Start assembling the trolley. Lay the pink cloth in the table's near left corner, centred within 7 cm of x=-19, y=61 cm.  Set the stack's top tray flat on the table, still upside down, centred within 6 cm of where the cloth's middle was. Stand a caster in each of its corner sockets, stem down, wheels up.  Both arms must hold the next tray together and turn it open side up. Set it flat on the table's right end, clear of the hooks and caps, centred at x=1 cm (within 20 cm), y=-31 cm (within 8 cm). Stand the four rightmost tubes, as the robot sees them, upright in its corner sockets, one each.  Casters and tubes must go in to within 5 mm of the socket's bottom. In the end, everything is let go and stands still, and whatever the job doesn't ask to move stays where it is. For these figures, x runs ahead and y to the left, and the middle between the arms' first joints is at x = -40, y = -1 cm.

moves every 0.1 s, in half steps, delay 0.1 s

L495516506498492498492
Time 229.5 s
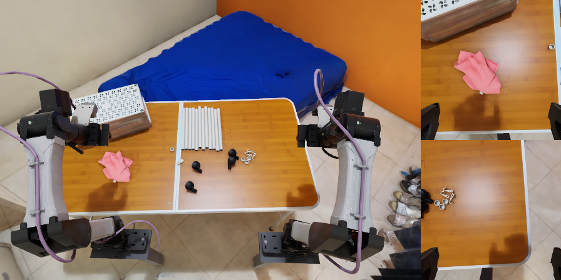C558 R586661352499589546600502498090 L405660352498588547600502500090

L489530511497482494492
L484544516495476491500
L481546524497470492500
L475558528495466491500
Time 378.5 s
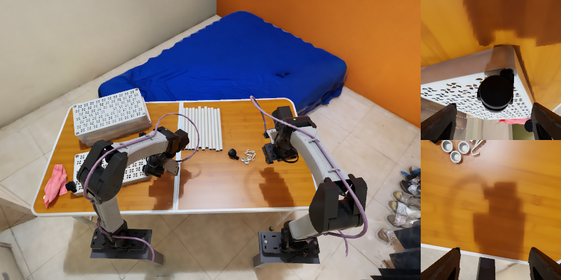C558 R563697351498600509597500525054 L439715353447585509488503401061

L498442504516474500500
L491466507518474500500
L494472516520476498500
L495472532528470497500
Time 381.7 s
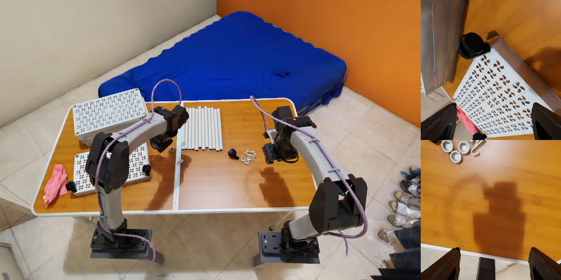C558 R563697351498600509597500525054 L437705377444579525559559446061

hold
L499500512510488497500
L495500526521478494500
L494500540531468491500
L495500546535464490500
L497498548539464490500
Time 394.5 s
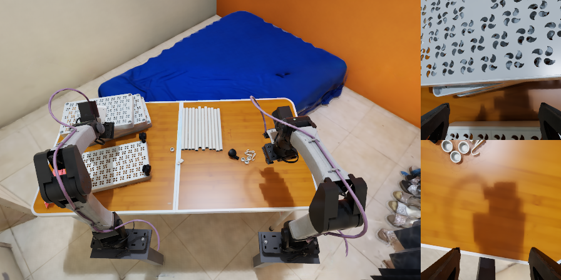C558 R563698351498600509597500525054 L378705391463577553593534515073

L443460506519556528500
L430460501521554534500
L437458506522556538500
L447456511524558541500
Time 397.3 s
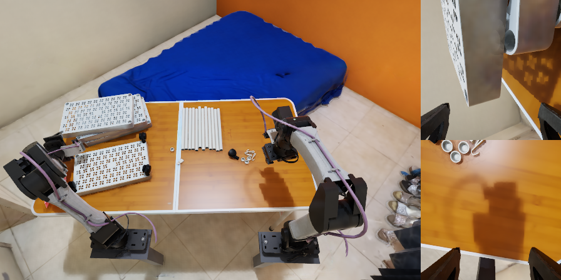C558 R563698351498600509597500525054 L338715383475541588510591461073

L497476512510508505500
L497478512510508505500
L497480510510508505500
L499488506506506503500
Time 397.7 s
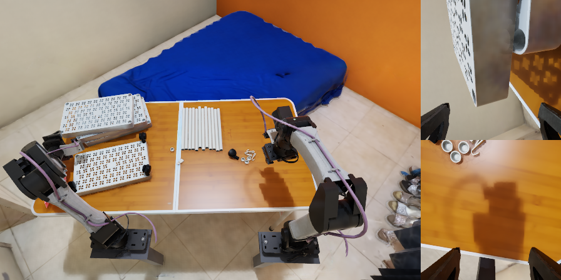C558 R563698351498600509597500525054 L337712384476538589508592463073

L502496502
hold
hold
hold
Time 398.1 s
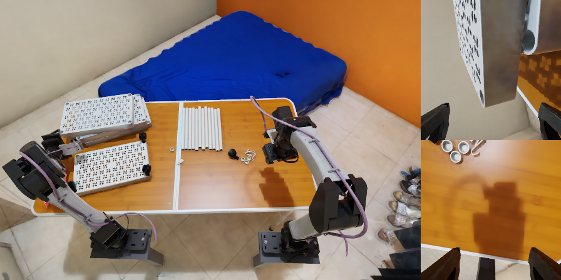C558 R563698351498600509597500525054 L337711385478536591506593465073

hold
L495508514
L489512527500496500500
L492512523
L494512523
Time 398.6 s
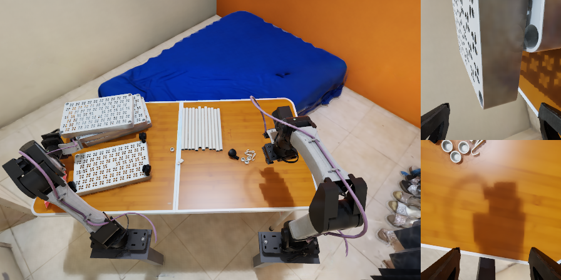C558 R563698351498600509597500525054 L336712386478536591506593465073

L497510526
L495508530
L496508522
L498506518
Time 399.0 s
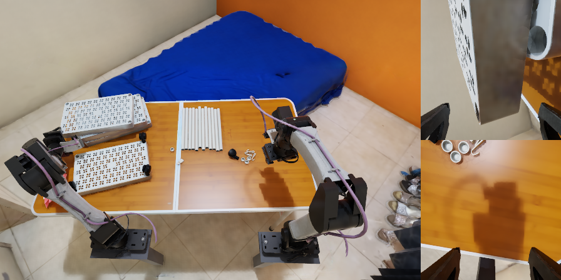C558 R563698351498600509597500525054 L335714390478535591505593465073

L496506516
L498506520498496498500
L498508520
L500510520498498496500
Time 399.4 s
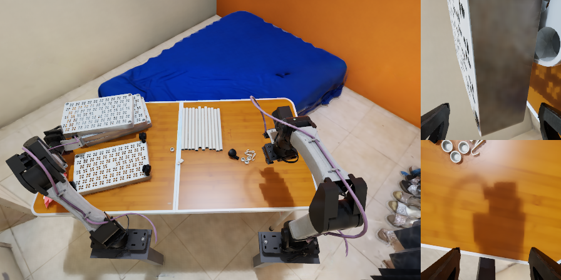C558 R563698351498600509597500525054 L334714393478535591504594465073

L501512514
L503512508499496494500
L504510504497496494500
L506508503498496496500
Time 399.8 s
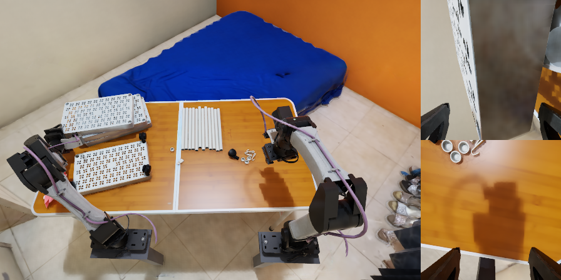C558 R563698351498600509597500525054 L333715394478534591504594466073

L504508502498496496500
L504508502498496496500
L504508502
L502508500
L500506498
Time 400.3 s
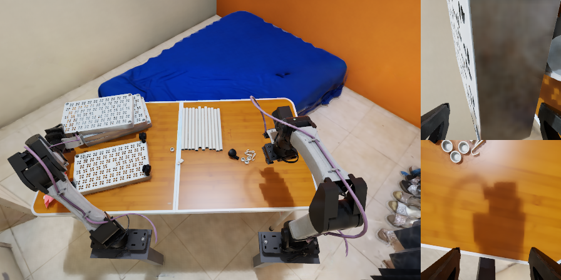C558 R563698351498600509597500525054 L334715395478535591506594465073

L500504498
L502504498
L502504498
L502502498
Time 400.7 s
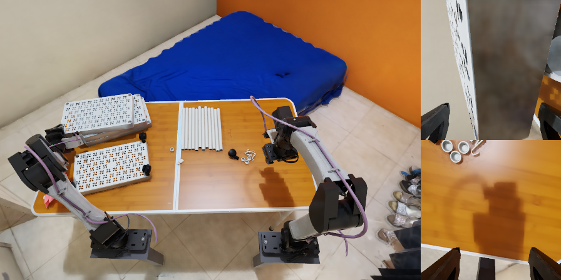C558 R563698351498600509597500525054 L334715395477535591506594465073

L502504498
L502502498
L502502498
L502502498
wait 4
L500500500500500500460
L500500500500500500460
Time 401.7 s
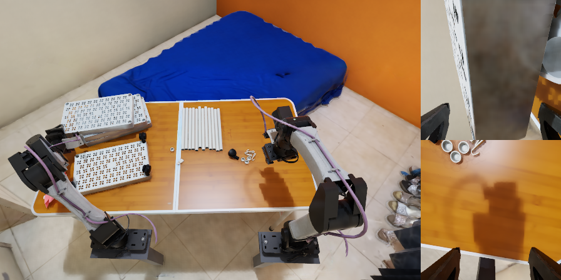C558 R563698351498600509597500525054 L334716395477536591507593465064

L500500500500500500460
L504508498496502498460
L504508498496502498460
L502508498496502498460
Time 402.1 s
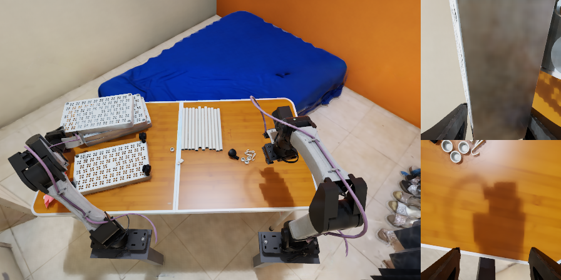C558 R563698351498600509597500525054 L334715395477534591506594467043

L502508498
L502508498
L502508498
L502508498
L502508498
L504508498
L504508496
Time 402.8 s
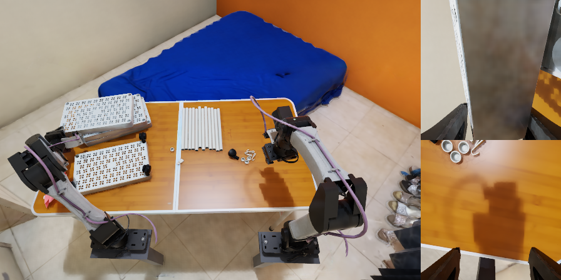C558 R563698351498600509597500525054 L334715395477534591507594466043

L504506496
L504508496
L504506496
L504506498
L502504498
L502504498
L502504498
L502504498
L502504498
L502504498
L502504498
L502504498
L502504498
L502504498
L502504498
L502504498
L502504498
L502504498
R491498507506492505521 L502498498502500502490
R484496514513484511521 L500494500506500503490
R476492520520478516511 L500488500508500503490
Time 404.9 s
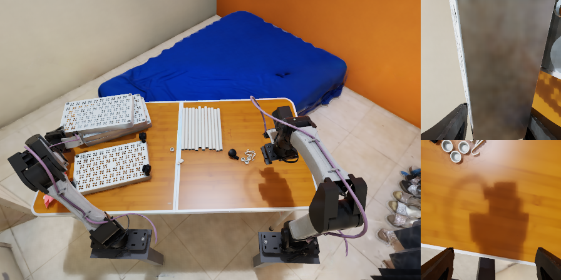C558 R563698351497600509596501526070 L334715395477534591506594467043

R471490523526474521500 L498482502510500503490
R469484525534470524500 L496478502514500503490
R467480529540466524500 L496474504518498504490
R467478529544462525500 L494472501520498504490
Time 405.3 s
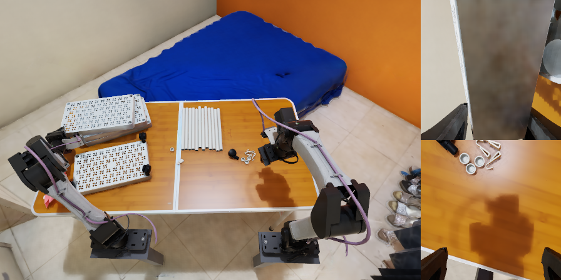C558 R560698353487598518593505537075 L335715394478532592505595468043

R465474531548460523500 L492468503522498504490
R464474533550458521500 L489462505524498504490
R462472534552458519500 L489456509528498505490
R462470534552458517500 L487450509530498505490
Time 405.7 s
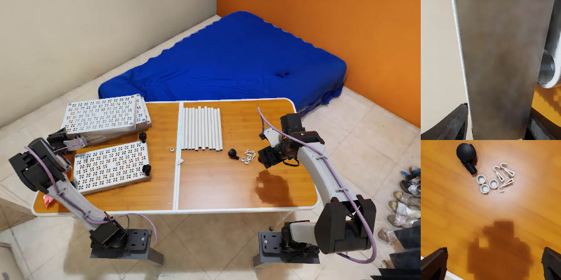C558 R557697355474591532585506552075 L336715393479530593504595470042

R462468534555458516500 L485442509532496505490
R464466535557458514500 L485434509534496505490
R464466535557458512500 L483428510536496506490
R464464533559458510500 L483420510537498508490
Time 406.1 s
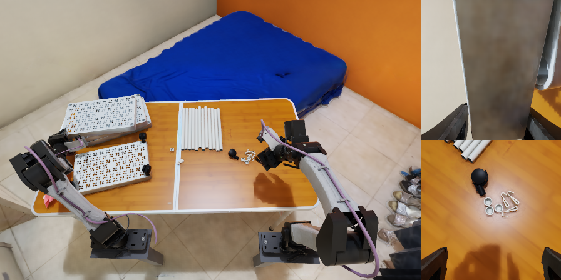C558 R553696358462581544574499567075 L337715393479526594504597474041

R464462533561458510500 L481412510539498508490
R465460531561460508500 L481408508539496510490
R465456531564460507500 L481408506539496510490
R467456527560464504500 L497390506541500508490
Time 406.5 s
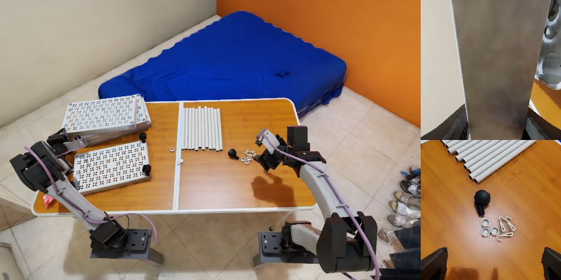C558 R550695360452571552564488576075 L337713393479521595504598479038

R471456523556466504500 L512368503543506508490
R476458522552470501500 L526348503545510509490
R480462516542478502500 L519352506541510508490
R485468512530484503500 L507362509539506508490
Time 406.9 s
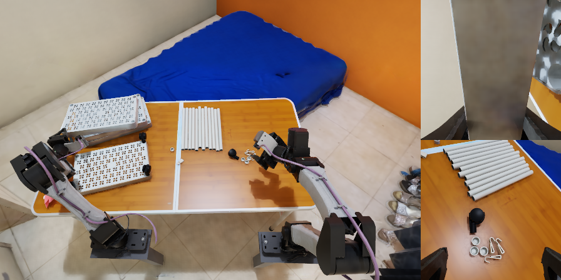C558 R546693363443559558552472580075 L340710391481517597503599484035

R485468511530484503500 L523366508539510510490
R485470511534482501500 L548364505539516510490
R487476507530484501500 L543362508539514512490
R485478507532482501500 L557362512541520512490
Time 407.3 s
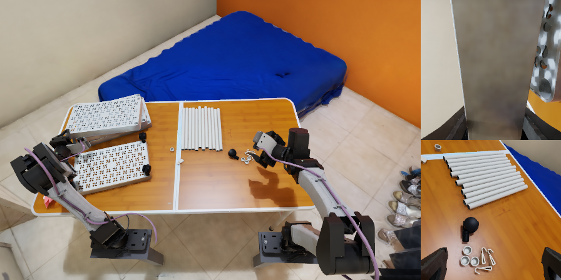C558 R545691364439551560546462580075 L346709389486517598505598483035

R487476507528484501500 L541364514541516514490
R485476509532482501500 L552362507541518514490
R483478508534480499500 L564362507541522512490
R485484507528484499500 L547362509543516514490
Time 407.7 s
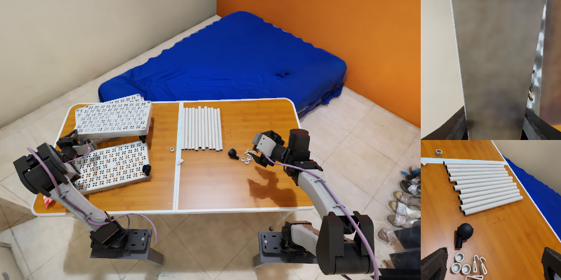C558 R544690365436546561542455579075 L355709388494518598505598482035

R485484507530482499500 L555362510543520514490
R487482507526486501500 L535364512543514514490
R485482507530484499500 L550366507541518512490
R485482507534482499500 L561368508541522512490
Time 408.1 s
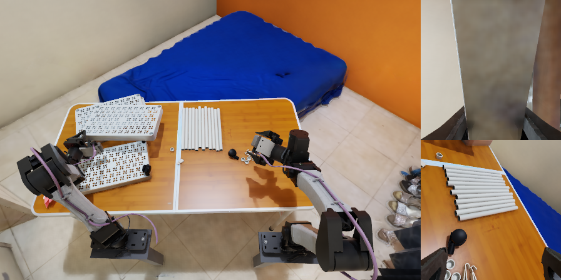C558 R542689366432540562536445576075 L366707387505517598505598483035

R483482506538478498500 L578370506541528510490
R485484505532482499500 L559374508539522510490
R485480505534482498500 L562376506539524510490
R485478505536480498500 L564378505539524508490
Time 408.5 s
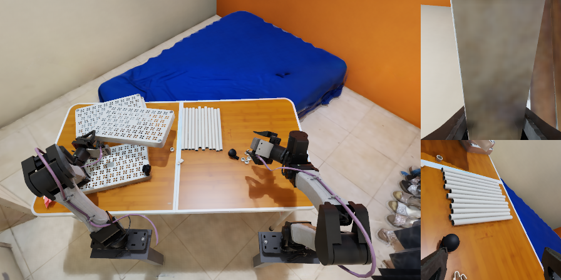C558 R540689367428534561530437571075 L378705385517515597503599484035

R483480504539480496500 L576382502537528508490
R488482503532482497500 L562386506537524508490
R486482501534482498500 L562388504536526506490
R486480501536482498500 L564390503536526506490
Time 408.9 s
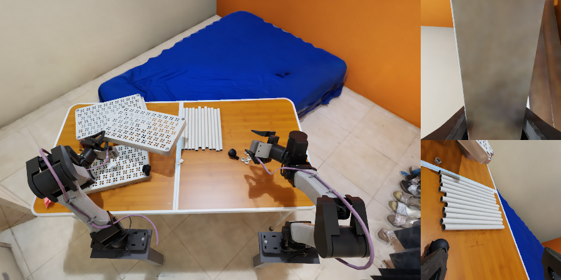C558 R539688368424528559524428565075 L390703384529514595502599485035

R484484500539480496500 L578392500534532503490
R488484499532484497500 L562396504534526503490
R488482501537484496500 L562398502532526503490
R486482499539482496500 L564402501530528501490
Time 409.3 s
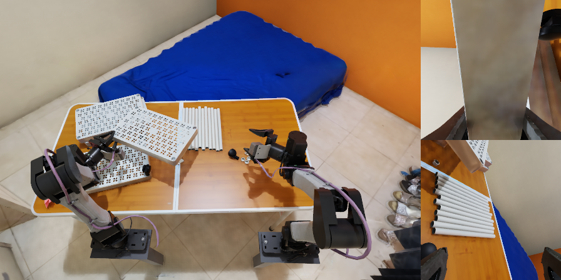C558 R537687369421522557519419556075 L401701382543512590501599487035

R486486501541480496500 L576402500530532501490
R484486498543480494500 L585406499528536499490
R484484498545478495500 L587412495526538499490
R484482496543480494500 L577416496524534496490
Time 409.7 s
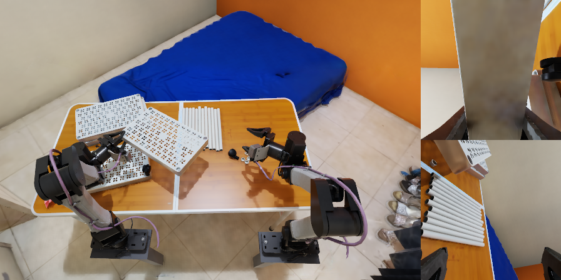C558 R535687370417515553513412545075 L414699380557510581499599489035

R484482498545480495500 L579416496524536496490
R484480498547480493500 L581420496522536496490
R484478500545480493500 L573420497521534496490
R484476502547480493500 L575420498521536496490
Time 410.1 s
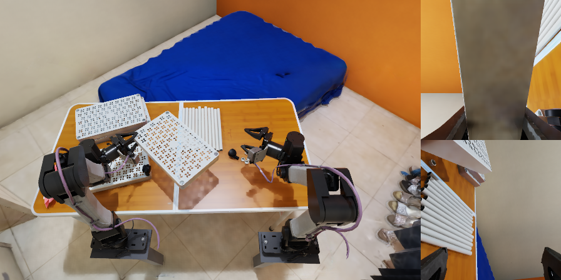C558 R533687370413510548507405532075 L428698378572508569498600490035

R483472504551478493500 L574418500521536494490
R483476504547482495500 L564420505521532496490
R485482505543482494500 L568422505521536494490
R485484509539484496500 L572426503517538494490
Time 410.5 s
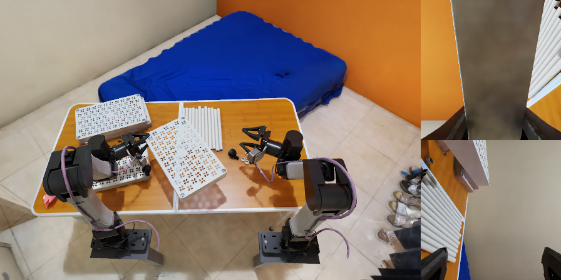C558 R531687371410505542502401516075 L441695375584506554498600492035

R487486509532486497500 L564430507517532494490
R491486505524490498500 L568440503511534493490
R494486499518494498500 L572448503507536493490
R494486497514496499500 L562448506507532495490
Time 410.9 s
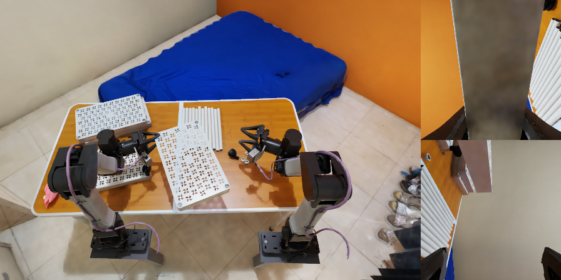C558 R531687373408502539500400507075 L451692373592504539497600496035

R494488499512496499500 L566448505507534495490
R494488499510496499500 L560448504505532494490
R496488500508496499500 L562452506507532495490
R496490500508498501500 L544456506507522495490
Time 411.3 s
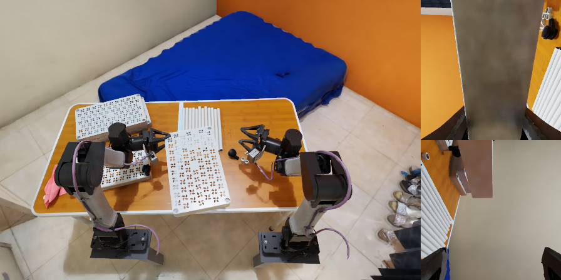C558 R530686373407501538500400503075 L463691371598503519497600496035

R496494500 L533456509507516495490
R496498498 L529454513507512495490
R496502498 L532450517509512495490
R498504498 L530450517509512495490
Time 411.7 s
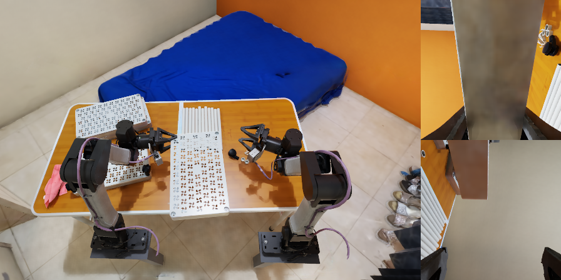C558 R530685373407500537500400499075 L468691370599503510498600496035

R500504500 L526452517509510495490
R500506500 L522454516507508495490
R500504500 L520454516506508497490
L520452518509508495490
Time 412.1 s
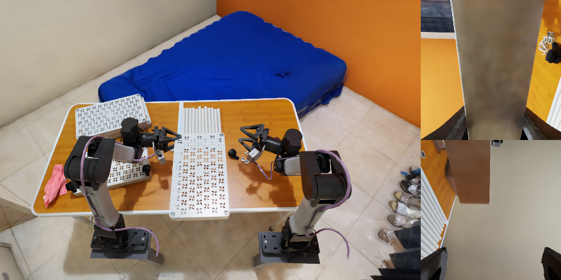C558 R530685373407500537500400499075 L473690369600502503498600497035

L520452518509506495490
L514454518509504495490
L510456517508502497490
L506452519508500497490
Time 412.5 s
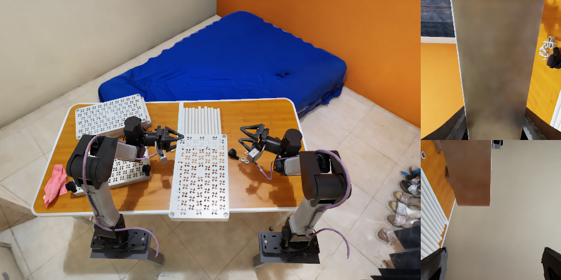C558 R530685373407500537500400500075 L475690369600502500498600497035

L504452519508500497490
L504450519511500495490
L504448519511500495490
L505452515511500495490
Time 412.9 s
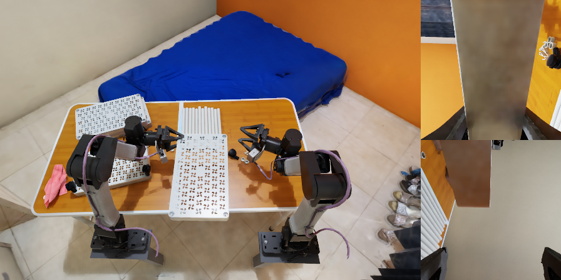C558 R530685373407500537500400500075 L475690370600502500498600497035

L503466508504500496490
L502478502
L502484502
L500488502
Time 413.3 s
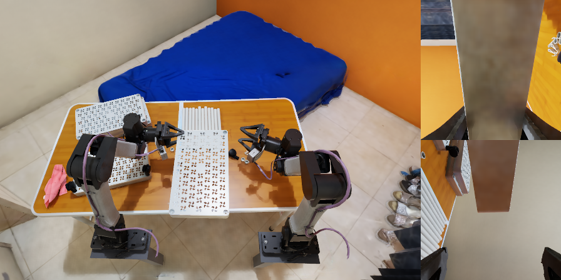C558 R530685373407500537500400500075 L476686371600501499499600501035

L500492502
hold
hold
hold
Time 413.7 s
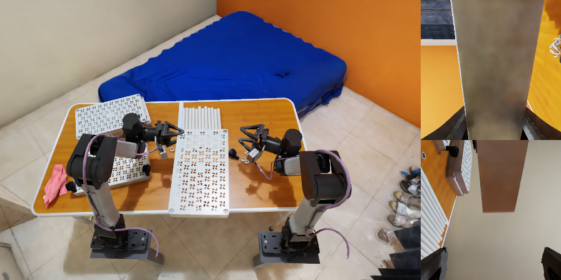C558 R530685373407500537500400500075 L476685371600500499500600500035

hold
R474502497498484498500
R452504497498474498500
R452502499500472498500
R456498501504472500500
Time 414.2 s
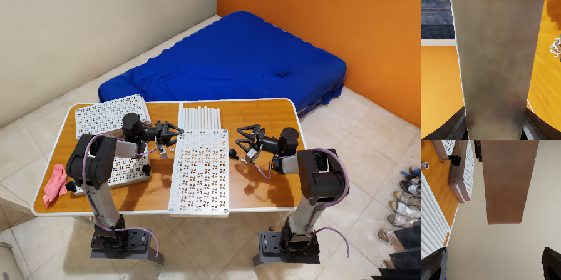C558 R525686372405501530500400502075 L476684371600500499500600500035

R464496500504474500500
R464494500504472500500
R474490499506480501500
R480490500504482500500
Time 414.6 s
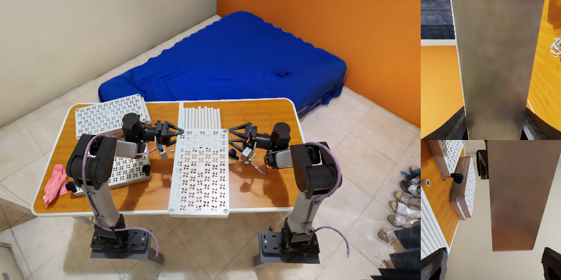C558 R519687372402501517500400502075 L476684371600500499500600500035

R482494500502484500500
R480494502502484500500
R480494502502484500500
R486494503502488500500
